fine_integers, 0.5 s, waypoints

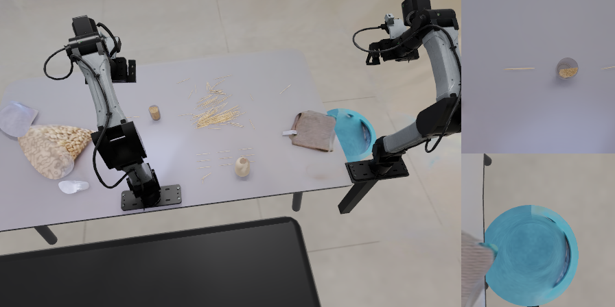R 257 -406 284, 42 3 -91, 5 -100 -1, 98. L 282 440 297, 47 -5 -88, -10 -100 0, 98. Camera -468 199 1037, 50 -7 -86, -14 -99 0
25660,-40636,28380,-30434,-665,-6746,9820,28222,44049,29705,30181,-1475,7648,9820

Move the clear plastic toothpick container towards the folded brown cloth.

17801,-23449,22556,-30556,-1474,-6434,9820,30842,42846,23001,27466,-10251,6410,9368
